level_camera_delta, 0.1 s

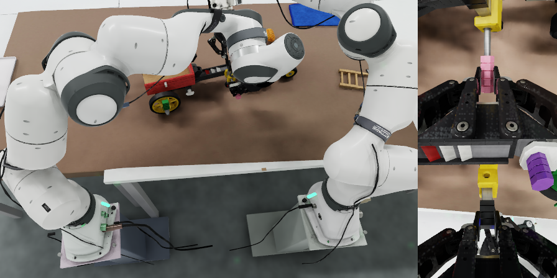R 77 766 681, 17 77 -62, 96 0 27, 21. L 103 830 595, -31 91 26, 93 24 27, 18. Camera 914, 0 90 44, 100 0 0

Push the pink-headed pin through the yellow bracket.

R500500500500500500479 L495500515499500501482
